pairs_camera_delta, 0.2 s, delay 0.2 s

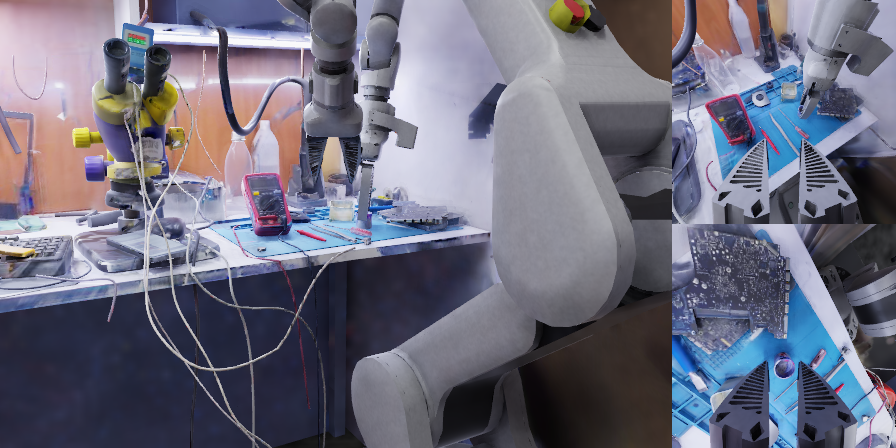R 60 -24 1308, -11 99 8, -11 7 -99, 51. L -5 -94 1153, -1 69 72, 100 1 0, 59. Camera 288, 1 -98 -21

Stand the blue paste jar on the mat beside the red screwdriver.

R: position x=+14 y=-68 z=+0 rotation rx=+0.1 ry=-0.1 rz=-0.1 grip=+1 | L: rotation rx=+0.1 ry=+0.0 rz=-0.1 grip=+1
